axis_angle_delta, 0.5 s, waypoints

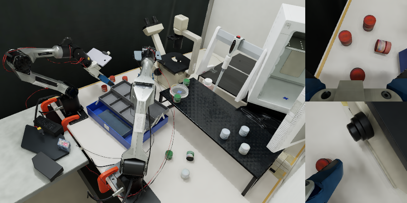R 408 166 68, 26 38 -89, 85 -53 2, 62. L 229 330 51, 58 8 -81, 19 -98 4, 61. Camera -255 -626 849, 50 54 -67, 77 -63 7

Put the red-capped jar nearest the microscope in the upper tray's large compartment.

right position: -0.6 -0.1 -3.4; rotation: -0.64 0.75 0.18 3.7; gripper: 6.1
left position: 0.1 0.0 0.1; rotation: 0.15 -0.98 0.10 0.1; gripper: 6.1
